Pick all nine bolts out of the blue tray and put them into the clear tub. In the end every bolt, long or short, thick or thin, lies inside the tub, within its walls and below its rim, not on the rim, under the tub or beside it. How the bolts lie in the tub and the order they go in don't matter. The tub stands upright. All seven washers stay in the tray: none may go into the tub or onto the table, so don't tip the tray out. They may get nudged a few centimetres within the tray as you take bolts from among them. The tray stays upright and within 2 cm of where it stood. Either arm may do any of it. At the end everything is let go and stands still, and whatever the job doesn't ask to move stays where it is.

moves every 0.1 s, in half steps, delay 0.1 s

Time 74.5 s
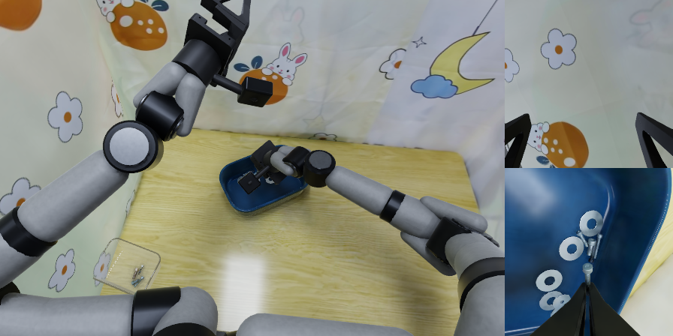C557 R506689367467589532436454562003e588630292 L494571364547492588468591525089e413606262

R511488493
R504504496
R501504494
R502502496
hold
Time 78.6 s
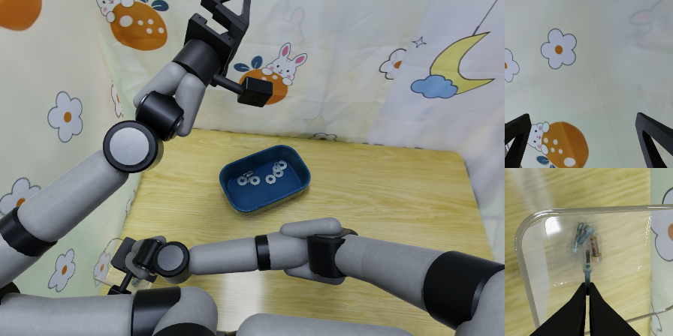C557 R431696301472595511410470533003e534636291 L494571364547492588468591525089e413606262

R486518499
R488512499
R486506501
R486504499e495516486
R488506499e497518486
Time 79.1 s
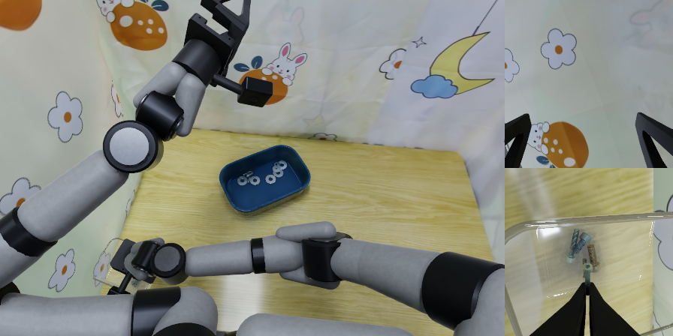C557 R429700302471595511411469532003e532637289 L494571364547492588468591525089e413606262

R492508497
R494508505
R492504505
R492498503500500502514
R492494501500500502512
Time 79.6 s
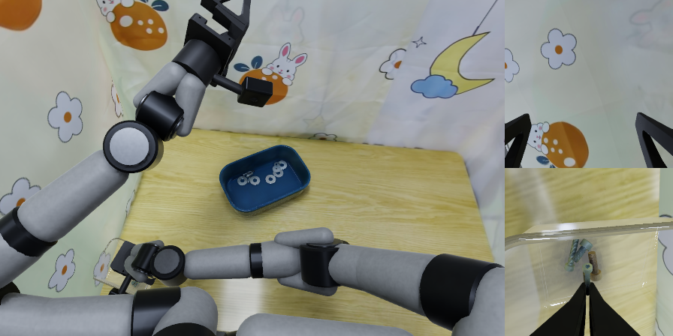C557 R429703301472595511410470532003e531639288 L494571364547492588468591525089e413606262

R492494503500500502510
R494496503
R494496503e502508496
R496496502
hold
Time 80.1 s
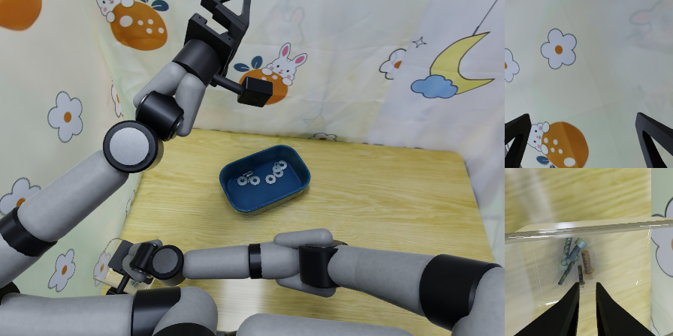C557 R427702302471595511411469532014e531639287 L494571364547492588468591525089e413606262

hold
hold
hold
hold
R512472499
